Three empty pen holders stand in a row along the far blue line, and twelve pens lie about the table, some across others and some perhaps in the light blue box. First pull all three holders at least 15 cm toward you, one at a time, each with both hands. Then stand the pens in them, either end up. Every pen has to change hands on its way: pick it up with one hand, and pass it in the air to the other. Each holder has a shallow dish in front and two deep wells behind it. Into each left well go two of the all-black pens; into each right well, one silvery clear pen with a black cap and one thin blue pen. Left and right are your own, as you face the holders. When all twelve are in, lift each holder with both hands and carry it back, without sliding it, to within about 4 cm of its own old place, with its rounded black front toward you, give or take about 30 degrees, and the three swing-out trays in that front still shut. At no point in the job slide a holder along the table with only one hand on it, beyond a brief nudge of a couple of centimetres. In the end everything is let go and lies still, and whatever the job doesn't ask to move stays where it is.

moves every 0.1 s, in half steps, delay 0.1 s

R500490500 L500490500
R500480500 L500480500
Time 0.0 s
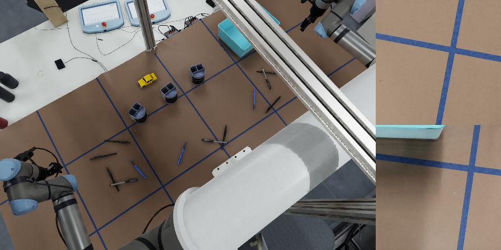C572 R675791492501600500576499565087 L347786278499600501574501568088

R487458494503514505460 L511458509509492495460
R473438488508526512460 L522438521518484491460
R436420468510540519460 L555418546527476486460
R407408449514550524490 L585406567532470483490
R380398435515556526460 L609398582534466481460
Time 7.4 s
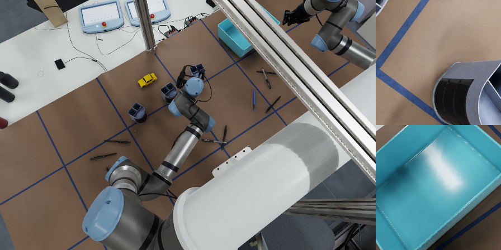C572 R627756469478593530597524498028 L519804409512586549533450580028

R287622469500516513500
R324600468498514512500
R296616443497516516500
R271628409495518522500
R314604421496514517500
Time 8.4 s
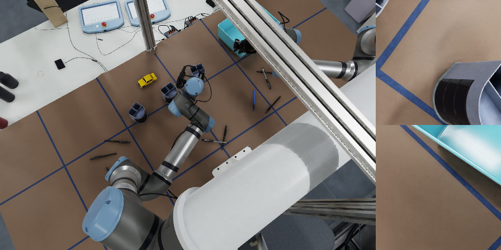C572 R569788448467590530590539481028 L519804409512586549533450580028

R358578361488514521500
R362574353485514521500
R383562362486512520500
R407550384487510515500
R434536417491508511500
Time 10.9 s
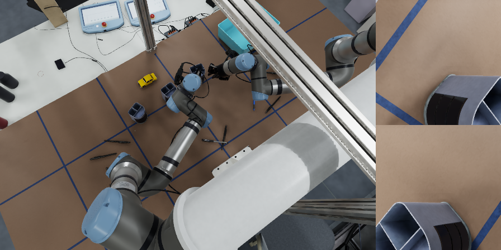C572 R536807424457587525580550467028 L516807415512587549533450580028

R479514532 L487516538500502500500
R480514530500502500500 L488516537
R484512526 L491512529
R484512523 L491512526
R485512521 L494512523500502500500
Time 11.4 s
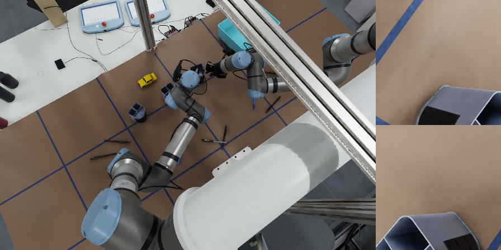C572 R533809429457587526580549466028 L514809420512587549533450580028

R485512518 L494512523
R486512517 L495512522
R487512515 L496512520
R489512514 L498512519
R490512512 L499512517
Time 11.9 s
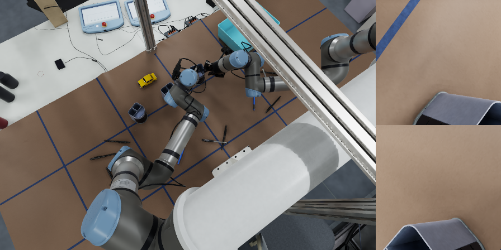C572 R531812431458587526580549466028 L513812424512587548534450580028

R492508509 L500510513
R492508506 L501508511
R492508506 L501508511
R493508505 L502508510
R493508505 L502508510
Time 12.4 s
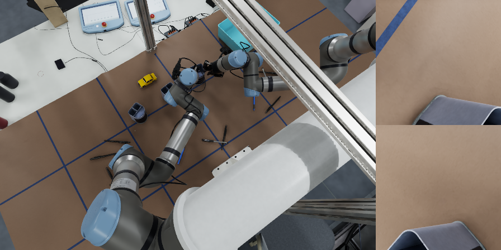C572 R530813432458587526580549466028 L513813425512587548534450580028

R493506505 L502508507
R495506503 L502508507
R495506503 L502508507
R495504503 L503506505
R495504503 L503506505
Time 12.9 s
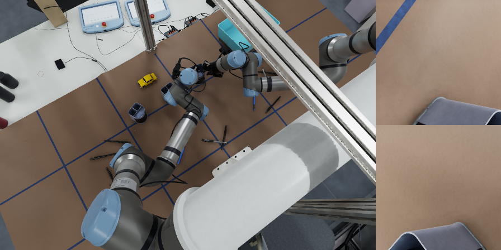C572 R530815433458587526580549466028 L513815426512587548534450580028

R495504503 L503506505
R495504503 L503506505
R496506502 L505506504
R496506502 L505506504
R496506502 L505508504
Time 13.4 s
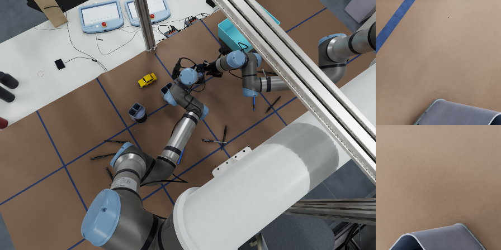C572 R529816434458587526580549466028 L513816427512587548534450580028

R494506501 L506508505
R494504501 L506506505
R494502501499500502472 L506506502501502498472
R497502500499500502472 L507504501500502497472
R497500500499500502472 L506502499498502499472
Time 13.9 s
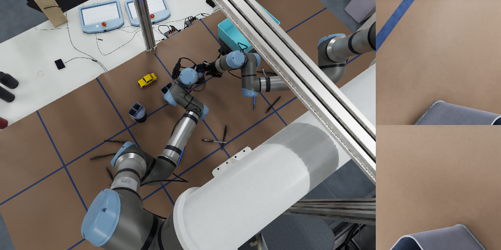C572 R529817434458587526580549466028 L513816428512587549534450580028

L506502499
R500500500500500500481 L503502500500500500481
R502502501500500500485 L500506497500500500487
R500502500500500500485 L500504497500500500487
R500502500500500500485 L500504497500500500487
L500504497
L500504497
L500504497
L500504497
L500504497
L500504497
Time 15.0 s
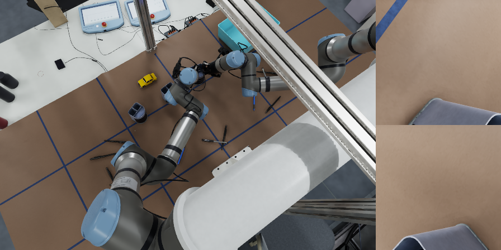C572 R528817434457586526580550466015 L514816428513586549534450579013

R501496498 L501498496
R503490497 L503490497
R509488486 L509488486
R515488479 L513488477
R519490471 L519490471
R522494467 L521494465500498500490
R524496465500498500490 L523496462500496500490
R525496464500496500490 L525496461500494500490
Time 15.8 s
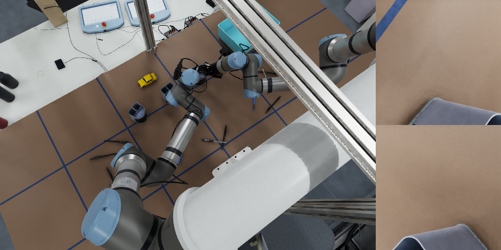C572 R530815431457587526580550466015 L516815425513586549534450580013

R525498464500494500490 L526498459500492500490
R526498462500492500490 L526498459500492500490
R526498462500492500490 L529498459500490500490
R526498462500490500490 L529498459500490500490
R525498464502490501490 L529498459500490500490
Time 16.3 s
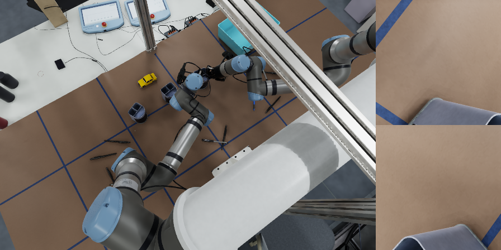C572 R534815426456587524581550468015 L520815419511587549532450581013

R525498464502490501490 L526498459500490500490
R525498464502490501490 L526498459500492500490
R525498464500492500490 L526498459500492500490
R525498464500492500490 L526498459500492500490
R525498464500492500490 L526498459500492500490
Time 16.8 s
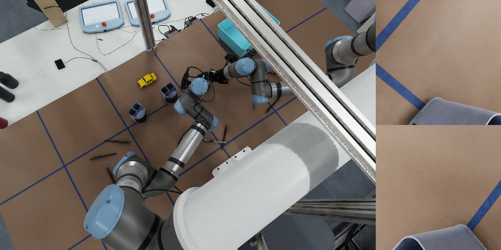C572 R537815421455587523582550472015 L523815414509587549528450582013

R526498462500492500490 L529500459500492500490
R526498462500492500490 L529500459500490500490
R526498462500490500490 L529498459500490500490
R525498464500490500490 L526498459500490500490
R525498464499490502490 L526498459500492500490
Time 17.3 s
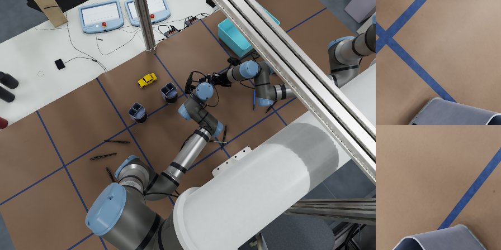C572 R541815415455587521584549476015 L528815408507587549524451584013

R525498464499490502490 L526498459500492500490
R525498464499492502490 L526498459501492498490
R525498464500492500490 L526498459501492498490
R525498464502492501490 L526498459501492498490
R525496464502492501490 L526498459500492500490
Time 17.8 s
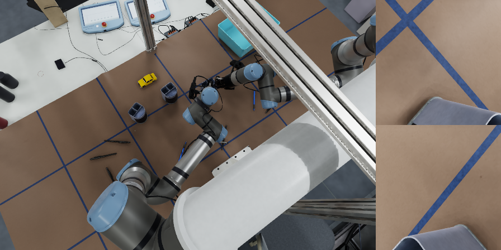C572 R545815410454587518584549479015 L532815402505587550521450584013

R525496464502494501490 L526498459500494500490
R525496461 L525498461
R525498461 L525500461
R525500461 L523500462
R520504467 L520506467
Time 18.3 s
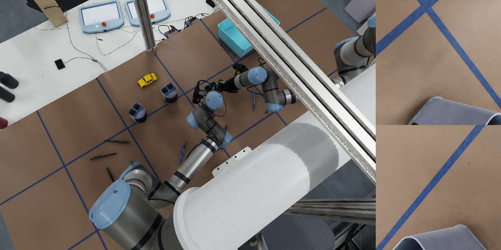C572 R549815404453586517585550482015 L536815396504587550518450585013

R517510473 L516510472
R511508480 L511510480
R507506488 L506508487
R504502493500500500514 L502504494502498501514
R501500496500500500511 L501500496502498501513
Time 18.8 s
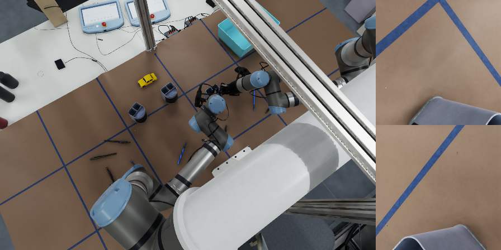C572 R551817401453586517585550482015 L538816392503587550518451585013

R501500496500500500511 L500500497500500500513
R501500496500500500511 L500500497500500500513
R508486494499500502510 L499486489500500500513
R516470493 L497472482
R496436486500494500500 L469438469500494500500
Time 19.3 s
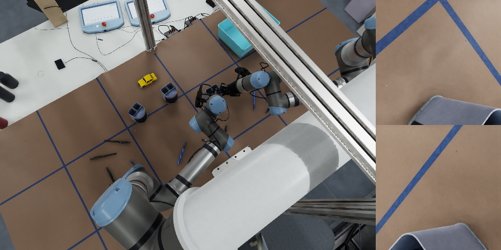C572 R551816400453586517585550482025 L539816392503586550518450585026

R476408482500490500500 L442410457500490500500
R444402480500480500500 L415404458500480500500
R419402482500474500500 L396404463500474500500
R431428487500478500500 L415430474500476500500
R450452492500484500500 L439454483500482500500
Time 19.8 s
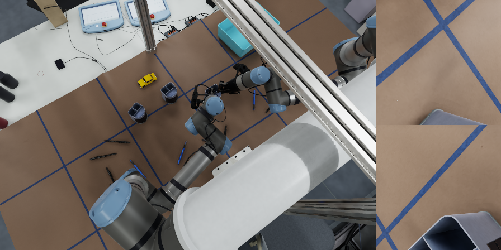C572 R547805398452586514586550488025 L531804387500587550512450586026

R470472496500490500500 L461474491500490500500
R486486499 L477486497
R494494501 L486494499
L493496499
hold
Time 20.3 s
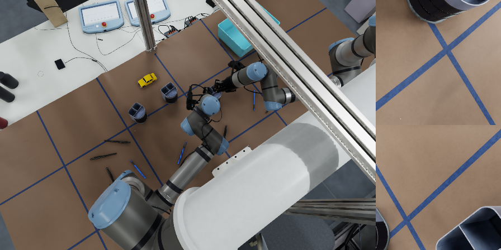C572 R542800397451586511586550493025 L525800385497587550507450586026

hold
hold
L502502501
L502502501
L502502501
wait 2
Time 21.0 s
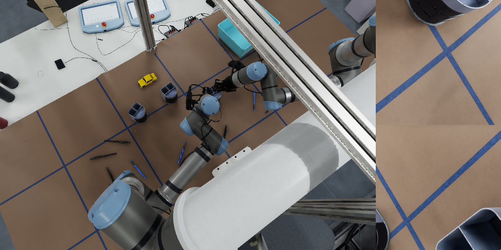C572 R542800397451587511586550493025 L525800385497587550507450586026

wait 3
L451508493
L343522474
L237528448
L258522450
L267514443
L341506457
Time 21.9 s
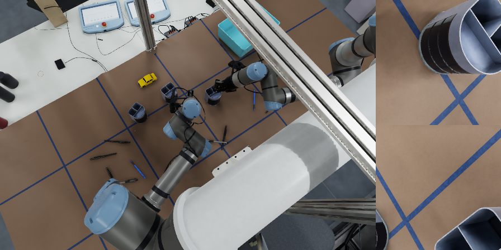C572 R542800397451587511586550493025 L502803381498587550507450586026

L399502471
L444500483
L472500490
L487500494
L493500496
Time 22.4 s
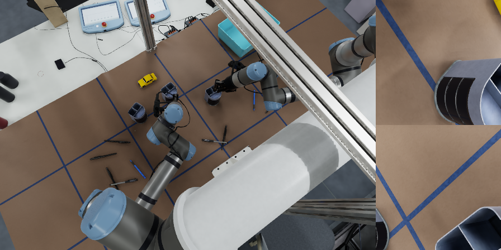C572 R542800397451587511586550493025 L487803377498587550507450586026

L496500499
L498498499
hold
hold
R477506499
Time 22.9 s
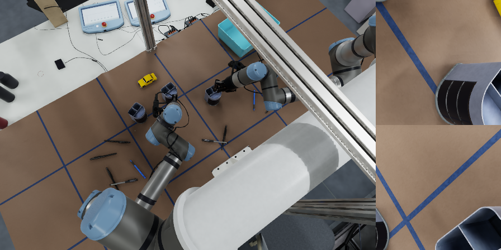C572 R542800397451587511586550493025 L486803377498587550507450586026

R420518493
R347528485
R285528475
R254520468
R281508470
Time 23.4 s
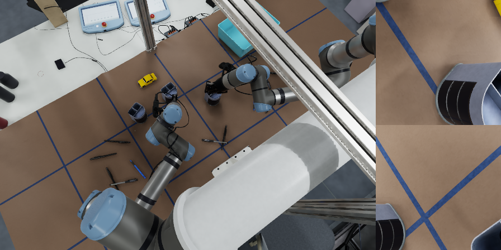C572 R530802396451586511586550493025 L486803377497587550507450586026

R341502475
R402498484
R448498491
R475500495
R488500498
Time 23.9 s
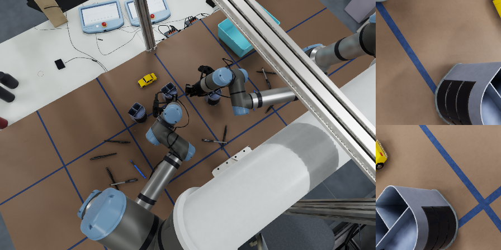C572 R504803392451586511586550493025 L486803377497587550507450586026

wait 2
R504502501
R504502501
R504502501
R504502501
R504500501
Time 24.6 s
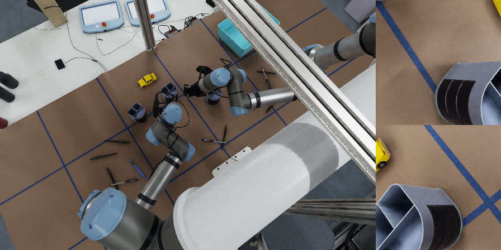C572 R503803392451587511586550493025 L486803377498587550507450586026

hold
hold
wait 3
R492504506 L494506508
R486508514 L487510515
R478514521 L484512523
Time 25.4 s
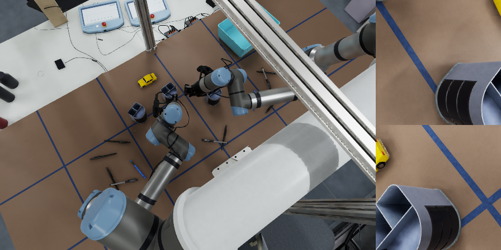C572 R503803392451587511586550493025 L486804377498587550507450587026

R472516524 L480512530
R471516525 L478512533
R470516527 L476512535
R470516527 L476512535
R469516529 L475514536
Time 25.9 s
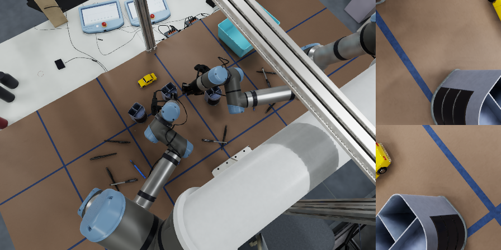C572 R500806395451587511586550493025 L483806381498587550507451587026

R469516529 L475514536
R469516529 L475514536
R469516529 L476514535
R470516527 L478514533
R475514521 L483510527
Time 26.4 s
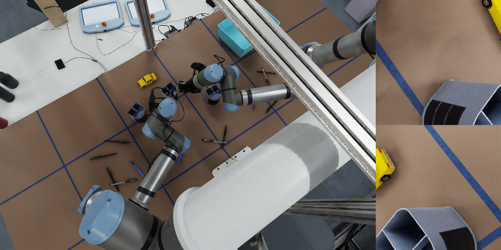C572 R495808400451587511586550493025 L480809386498587550507451587026

R478514518 L484510526
R479514516 L485510524
R480514515 L485510524
R480514515 L487510523
R481514513 L488510521
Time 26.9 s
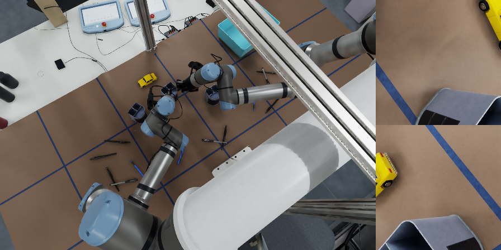C572 R492811402451587511586550493025 L477811389498587550507451587026

R483514512 L490510518
R485512509 L493510518
R488510505 L494508513
R489510504 L494506513
R489510504 L495506512
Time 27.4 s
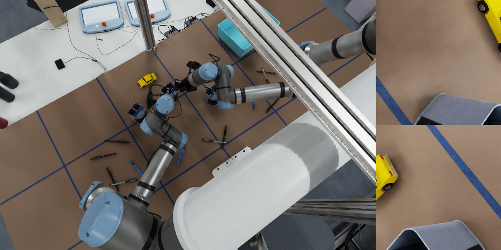C572 R490813404451587511586550493025 L476813391498587550507451587026

R490510502 L497506510
R490510502 L497506510
R492508504 L497506510
R493508502 L498506509
R493508502 L498504509
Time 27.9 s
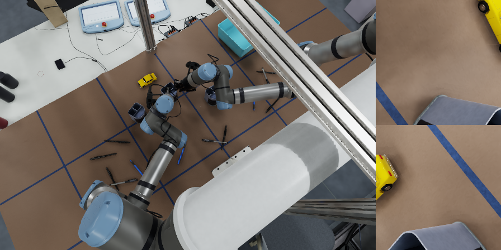C572 R489814405451587511586550493025 L476814392498587550507451587026

R493506502 L498504509
R493506502 L499504507
R493506499 L499504507
R493506499 L499504507
R493506499 L499504507
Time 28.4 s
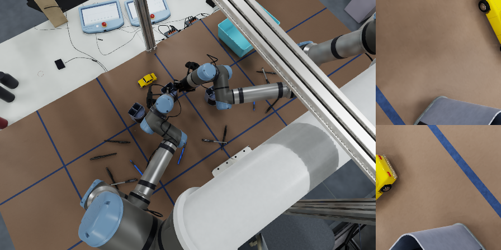C572 R489815405451587511586550493025 L476815393498587550507451587026

R493506499 L499504507
R493506499 L499504507
R493508499 L499504507
R493508499 L499504507
R496506499500500500474 L501502506502500501474
